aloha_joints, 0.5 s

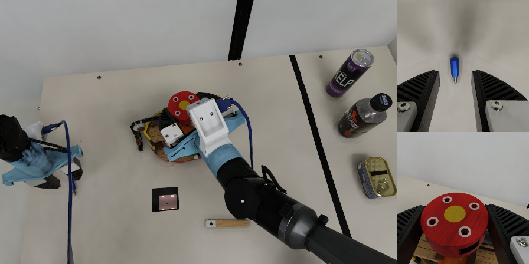R joints 40 87 -47 51 -22 -43, 394 -40 197, 87 35 -35, 38 -92 1, 68. L joints -3 103 -70 -3 67 -17, 310 266 47, -9 -6 -99, 29 -96 3, 36. Camera 121 -39 710, 38 -4 -92, -11 -99 0
[-0.047, 1.799, -1.214, -0.054, 1.166, -0.291, 0.38, 0.700, 1.520, -0.824, 0.898, -0.391, -0.753, 0.71]

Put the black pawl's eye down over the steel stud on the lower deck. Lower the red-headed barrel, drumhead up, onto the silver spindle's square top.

[-0.047, 1.799, -1.213, -0.054, 1.166, -0.291, 0.37, 0.710, 1.547, -0.767, 0.715, -0.490, -0.554, 0.68]
